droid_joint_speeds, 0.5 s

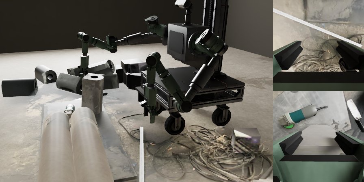R joints 158 -60 -110 -57 42 112 47, 627 -413 305, 9 -5 -99, -51 -86 0, 75. L joints 49 81 -88 -108 -32 141 -37, 419 448 303, 3 -1 -100, 0 -100 1, 75. Camera 938 1676 956, -32 -88 -34, -94 34 0

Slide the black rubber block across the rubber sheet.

[0.06, -0.05, -0.07, 0.06, 0.03, -0.05, -0.28, 0.00, 0.00, 0.00, 0.00, 0.00, 0.00, 0.00, 0.00, 0.00]
